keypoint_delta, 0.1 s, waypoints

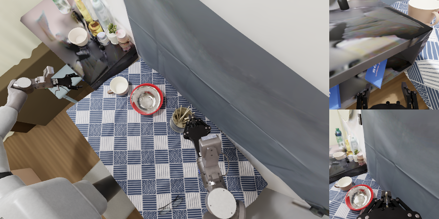R 90 546 102, -21 31 93, 97 -2 23, 3. L -536 959 406, 83 48 27, 31 0 -95, 69. Camera 997, 0 97 23, 100 0 0

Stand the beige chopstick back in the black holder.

R499571500504502500495502498 L537507538502500497499500506
